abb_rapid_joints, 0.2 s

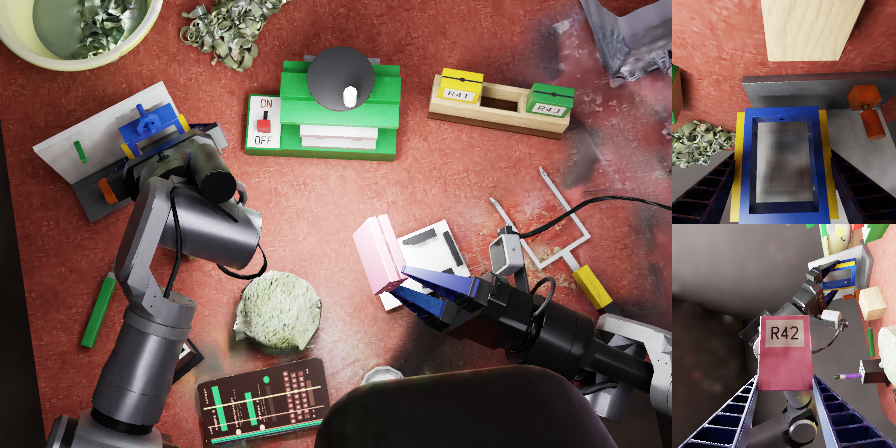R joints -19 -49 70 -79 -25 -65 22, 284 -58 168, 51 83 24, -11 34 -94, 54. L joints -28 15 -17 -93 -9 78 -139, 511 220 78, 55 22 -80, -37 93 0, 86. Camera 133 36 1120, 23 -3 -97, -12 -99 0
T_ROB_R: MoveAbsJ [-19.4,-48.8,69.7,-79.2,-25.5,-65.4,22.1], vmax, fine, tool0;
T_ROB_R: g_MoveTo 53.8;
T_ROB_L: MoveAbsJ [-28.5,14.8,-17.0,-93.1,-9.0,78.1,-138.8], vmax, fine, tool0;
T_ROB_L: g_MoveTo 85.9;

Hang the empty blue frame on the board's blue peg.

T_ROB_R: g_MoveTo 13.3;
T_ROB_L: MoveAbsJ [-28.6,14.7,-17.0,-92.6,-9.0,77.8,-138.7], vmax, fine, tool0;
T_ROB_L: g_MoveTo 45.1;
